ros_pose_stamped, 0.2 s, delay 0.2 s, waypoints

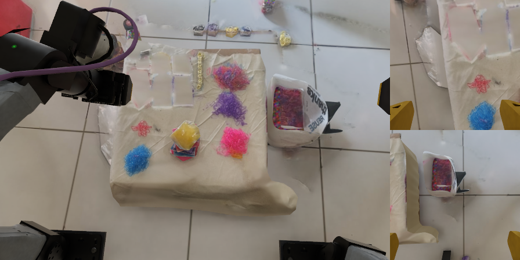R 278 -359 292, 45 -1 -89, -2 -100 0, 93. L 332 196 162, 32 -4 -95, -11 -99 1, 71. Camera 70 -11 716, 31 2 -95, 4 -100 -1
right_pose: {position: {x: 0.2785, y: -0.3594, z: 0.2923}, orientation: {x: 0.972, y: -0.009, z: 0.234, w: 0.003}}
right_gripper: {position: 0.0930}
left_pose: {position: {x: 0.3323, y: 0.1960, z: 0.1623}, orientation: {x: 0.985, y: -0.052, z: 0.165, w: 0.013}}
left_gripper: {position: 0.0715}

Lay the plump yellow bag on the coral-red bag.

right_pose: {position: {x: 0.2784, y: -0.3592, z: 0.2925}, orientation: {x: 0.972, y: -0.009, z: 0.234, w: 0.003}}
left_pose: {position: {x: 0.3263, y: 0.2226, z: 0.1740}, orientation: {x: 0.986, y: -0.028, z: 0.165, w: 0.004}}
left_gripper: {position: 0.0722}
